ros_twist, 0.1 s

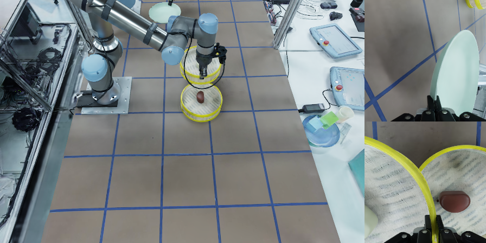R 510 -371 153, -1 0 -100, 0 -100 0, 9. L 347 230 152, -27 -73 -63, -21 -59 78, 3. Camera 403 -1102 1009, 0 48 -87, 100 -2 -1

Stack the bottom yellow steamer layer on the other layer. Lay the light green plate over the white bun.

right_twist: {linear: {x: 0.006, y: -0.246, z: -0.005}, angular: {x: 0.00, y: 0.00, z: 0.00}}
right_gripper: {position: 0.000}
left_twist: {linear: {x: 0.121, y: -0.242, z: 0.025}, angular: {x: 0.00, y: 0.00, z: 0.00}}
left_gripper: {position: 0.000}
